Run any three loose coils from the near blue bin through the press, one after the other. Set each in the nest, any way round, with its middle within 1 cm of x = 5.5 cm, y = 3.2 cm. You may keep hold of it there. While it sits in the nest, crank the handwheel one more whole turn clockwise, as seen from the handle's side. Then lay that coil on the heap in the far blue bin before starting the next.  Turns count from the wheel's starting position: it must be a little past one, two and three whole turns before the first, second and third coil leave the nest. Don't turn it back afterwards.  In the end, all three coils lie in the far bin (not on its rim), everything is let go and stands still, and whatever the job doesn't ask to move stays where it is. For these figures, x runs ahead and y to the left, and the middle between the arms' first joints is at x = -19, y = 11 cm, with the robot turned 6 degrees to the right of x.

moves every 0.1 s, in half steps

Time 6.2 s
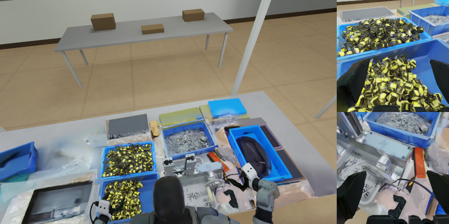C548 R577711330449560561579505561082e578699266 L425733315526526593596499474082e447742254

R496506491502500501460 L506500506502510508500
R490510482506502502460 L510502511505520515500
R479520463511502502460 L518504523508540531500
R470524450515500502460e465530428 L523508531511554542500e462482504
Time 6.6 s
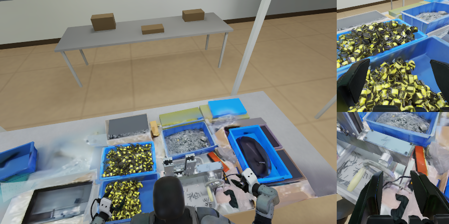C548 R576714325450557565581504558027e576703260 L427732318538525589590511459082e444741255

R463528443518500505465e452530419 L530510535513562551500e450478511
R457528444519498503482 L534512536516566550500
R456530450518496505500 L536508537518568550500
R455536455515496502500 L530514535514566552500e439464537
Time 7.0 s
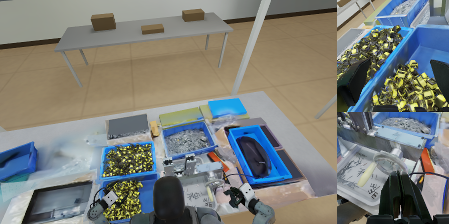C548 R571720315450547573583500556000e565710247 L432734324561534572559541430082e435737261

R457542463511498502500 L529516533512566552500
R456544469510498504500e441516462 L532514535516568550500
R455546474507496504500e445506467 L532508532517568548500
R455546474507496504500 L527510529514566549500
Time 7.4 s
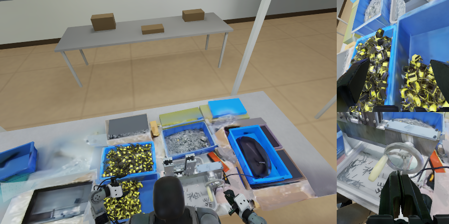C548 R564728309450541576584499555000e554715241 L437736330571552547510558419082e424727269

R457546475510496504500 L519508519512564552500
R458546473508498505500 L510508511510560556500
R463536479505496503500e459498486 L502506504507556559500
R470526483503496502500e476482485 L497504501506554558500
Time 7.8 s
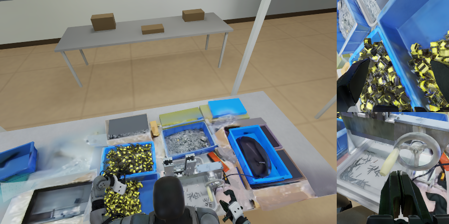C548 R559735304450537578584499554000e545718239 L438737333561575525459557429082e418714280

R482514491 L494504498506554561500
R488504500 L491508499505554563500
R493500500 L489510498503554566500
R494500498e507476493 L486512496502552568500
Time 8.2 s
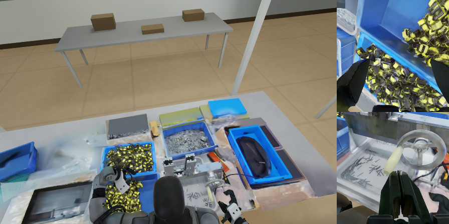C548 R557737304449536578584498555000e544716238 L438735335535593514420537454082e418703288

R494500498e510472492 L485514493500552567500
R494498498 L485514493500550567500
R496498502 L485512493499538554500
L485512493498528541500
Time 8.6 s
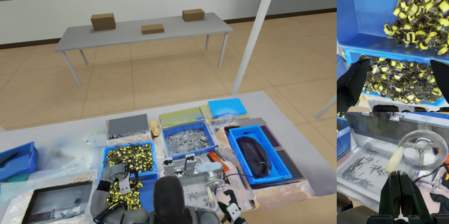C548 R557737304449535578583499555000e545714237 L436736335504599510402506480082e419697292

L489506495499514521500
Re508482495 L493500500499506509500
Re507484497 L498496503
L498492506
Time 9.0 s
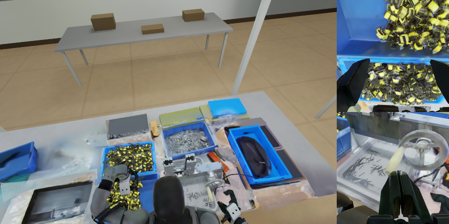C548 R557737304448536578583499556000e546712236 L435738333497600508401498485082e420696293

L500492507
L500492507506498499500
L500492507
L500492504
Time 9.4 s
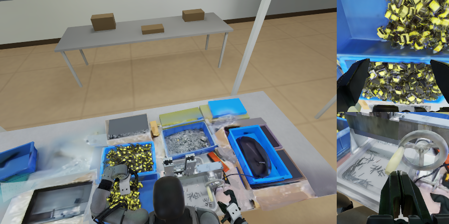C548 R557737304449535578583499555000e546712236 L435737334498600509401499485082e420696293

L500496504
hold
hold
hold
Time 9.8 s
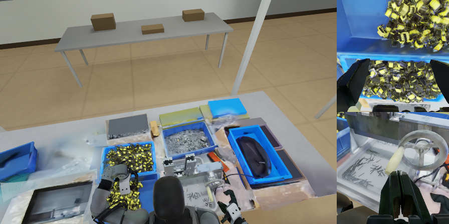C548 R557737304449535578583499555000e546712236 L435737334498600510401500485082e420696293

hold
R494512498502498501500 L500506500498496506460
R488524497505498503500 L500514500495492511460
R474554493510494506500 L502528501490484522467
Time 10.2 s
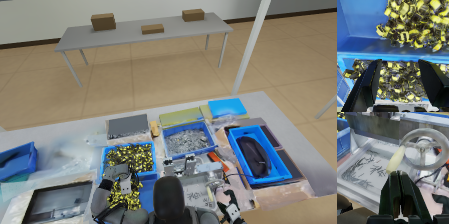C548 R556739304448532579583499556000e545715237 L436738335494599509402496482044e420696294

R463574488512492510500 L500540500485478531486
R459582490512490510500e487546520 L499550497482472536495
R457580494511488509500e500538522 L495556492479470537500
R464558512508490505500 L494546491482474531500
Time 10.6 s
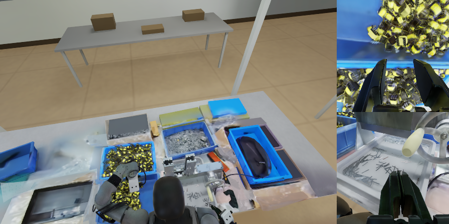C548 R550752303442522578580499560000e543723241 L437744336474597498408475470035e423694300

R470536533505494503500 L492536490487480525500
R478516545 L491522492491488514500
R483508553e524510515 L494512494496494507500
R484500547e523506512 L497502498
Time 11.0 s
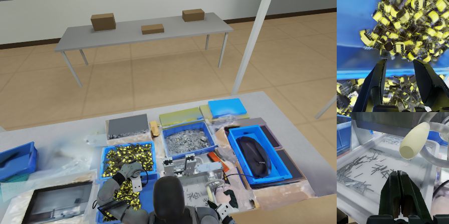C548 R547755311441521578580499560000e545727244 L436748335467594492412467465035e424694303

R485500535 Le505480503
R487498520 Le505480503
R491498511 L497506493
R491498506 L498508492
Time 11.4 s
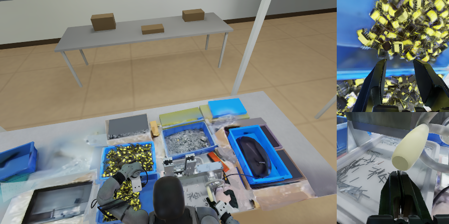C548 R546756314441521578580499560000e546727245 L435748335466594492413465465035e425692303

R492498505
R492498505 L501498503
R492498505 L502498501
R493498503
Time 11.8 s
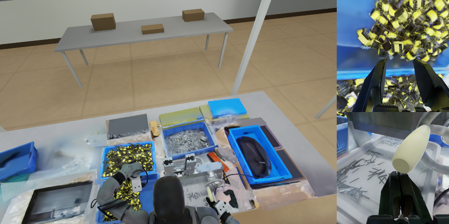C548 R546756314441521578579499561000e546727245 L435748335466594492413465465035e425692303

R497498501
hold
hold
hold
L499508502
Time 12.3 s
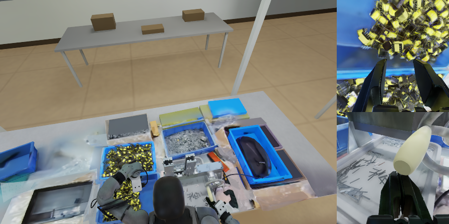C548 R545755314440521577579499561000e546727245 L436748335466594492413466465035e425692303

L496514500
L490530501
L483540501
L480542502
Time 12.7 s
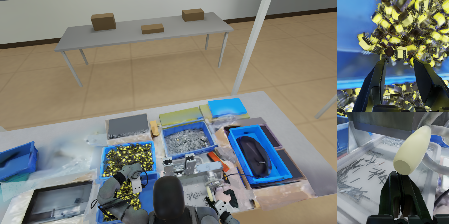C548 R545755314440521577579499561000e546727245 L435753334468594491412467465035e425693304

L480540502e503500507
L483532501e506498506
L482526498
L486520496
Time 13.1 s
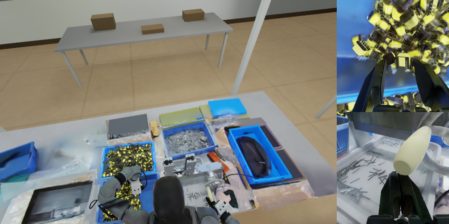C548 R545755314440521577579499561000e546727245 L433758334468594492412467465035e425693304

L490514501
L493508500501500503494
L493504500501500503494
L493502500499500502488
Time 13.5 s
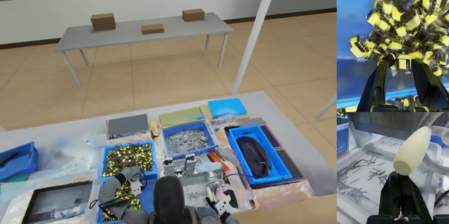C548 R545755314440521578579499561000e546727245 L433759334467594492413467465028e425694305

L494502498499500502488
L496502500499500502488
L496502500502500501488
L497502501502498501489
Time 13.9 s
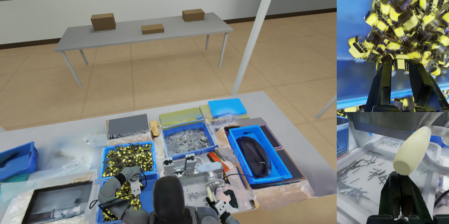C548 R545755314440521578579499561000e546727245 L432759334467594492413466465021e425694305

L497502501502498501494
L497502501499500502494
L499494502500500500494
L499484502500500500504
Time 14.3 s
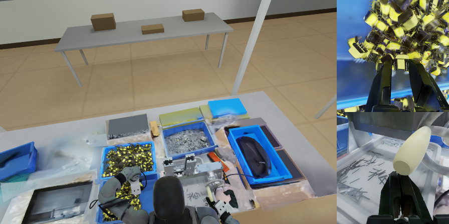C548 R545755314440521578579499561000e546727245 L432759334466594492413466466020e425693304

L504458498
L506436494
L512438489
L511450486
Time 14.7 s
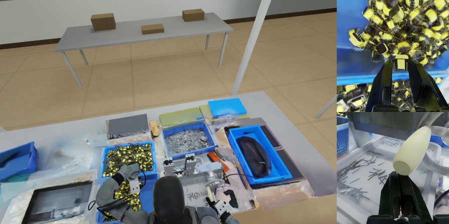C548 R545755314440521578579499561000e546727245 L432750334465593493414465464020e425690302

L509472489
L508486495e504484498
L506494499e504488500
L502500494
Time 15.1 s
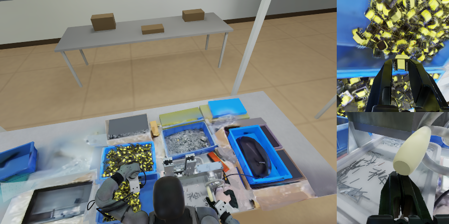C548 R545755314440521578579499561000e546727245 L433747334466594493413466464019e425688301

L503504492
L503500495
hold
hold
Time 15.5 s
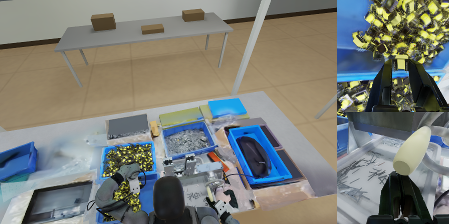C548 R545755314440521578579499561000e546727245 L433747333466594492413466465019e425688301

hold
hold
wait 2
L506496494500512500500
L513492487499522497500
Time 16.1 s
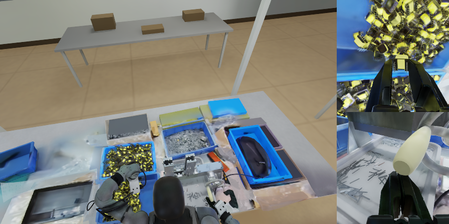C548 R545755314440521578579499561000e546727245 L434747332467594493412466468019e424688300

L528484475497548493500
L539478468496566491500
L547474463498578489500
L549474460498582489500
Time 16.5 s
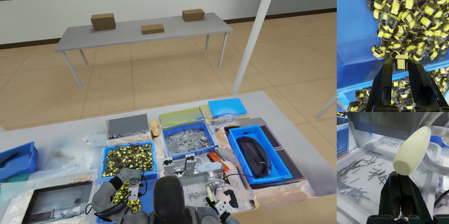C548 R545755314440521578579499561000e546727245 L441743326473596502404473503019e423686297

L558474461498584489500
L569472463498584489500
L578472467496582491500
L585472467495582490500
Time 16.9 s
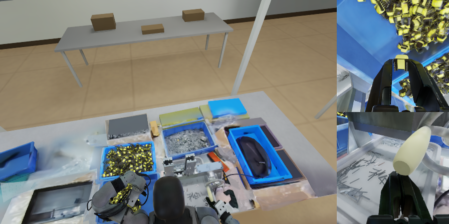C548 R545755314440521578579499561000e546727245 L453737321483598513416479550019e425684298

L591474468493580488500
L594474472495576490500
L606478489498570496500
L617482503499566502500
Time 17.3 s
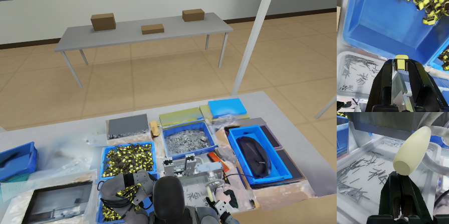C548 R545755314440521578579499561000e546727245 L471733318493598516450483585019e435679308

L622486516502552504500
L623484523505540503500
L616482526508528503500
L612480529506518502500
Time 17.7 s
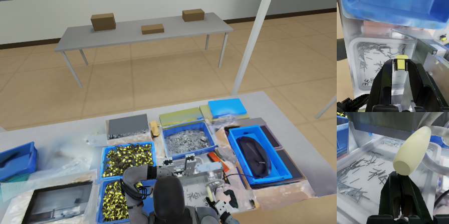C548 R545755314440521578579499561000e546727245 L493731320493598520477479595019e458675318

L598478536512512500500
L586474543516508501500
L557470563527504503500
L535468579537500505500
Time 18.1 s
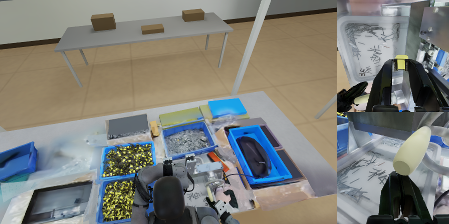C548 R545755314440521578579499561000e546727245 L507728327492595531484469594019e473675318

L512472586544498505500
L500480583551498506500
L494486565542498505500
L495492549533498504500
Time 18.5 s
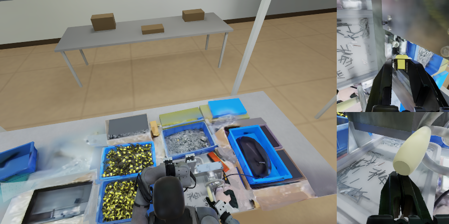C548 R545755314440521578579499561000e546727245 L507724339489584553486446583019e476675317

L495498530519498503500e503490492
L496500517509498501500e503490492
L498498511
L497500508
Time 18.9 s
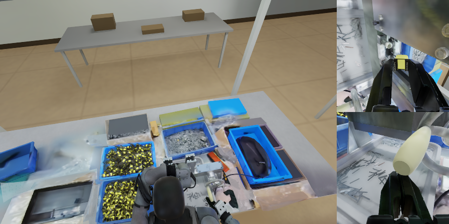C548 R545755314440521578579499561000e546727245 L507725341488581557486442580019e476674316

L497498508
L497498508
L498498506
L500498504
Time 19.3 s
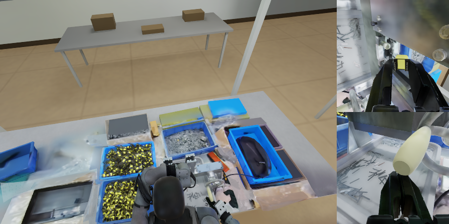C548 R545755314440521578579499561000e546727245 L507724342488581558486441580019e476674316

hold
hold
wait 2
L501506503
L501512506
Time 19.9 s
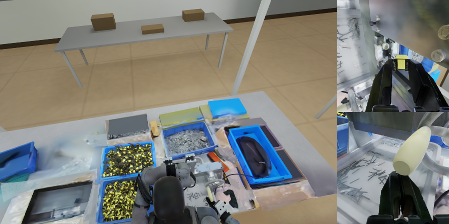C548 R545755314440521578579499561000e546727245 L507725342488581558486441579019e476675317

L502526511
L504536512
L504536512
L505532510
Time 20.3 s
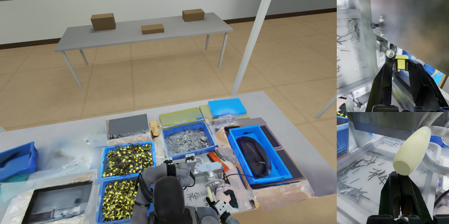C548 R545755314440521578579499561000e546727245 L507731344487581557485442580019e476679319

L506526506e506508502
L505522503e506504499
L501514503
L502512501
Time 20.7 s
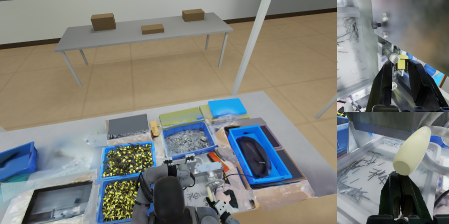C548 R545755314440521578579499561000e546727245 L507734345488580558485441579019e477681320

L500508500
L500508500
L501508498500500500504
L499506497
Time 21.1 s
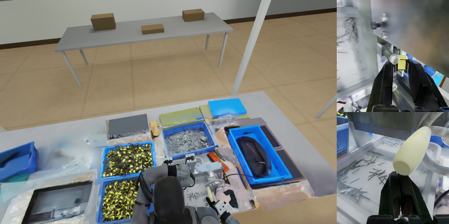C548 R545755314440521578579499561000e546727245 L507734345488580559486440579018e477681320

L499506497
L499506497
L499506497
L499506497
L499506497
L499506497
L499506497
L499506497
L499506497
R491474499 L499506497
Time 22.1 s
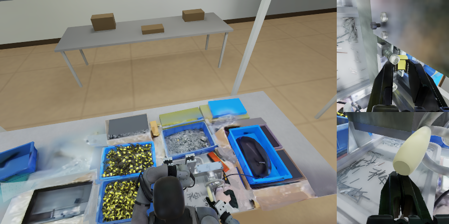C548 R545755314440521577579499561000e547727244 L507734346488580559486440579018e477681320

R482446498 L499506497
R490426501 L499506497
R503420507 L499506497
R524412515511498502500 L499506497
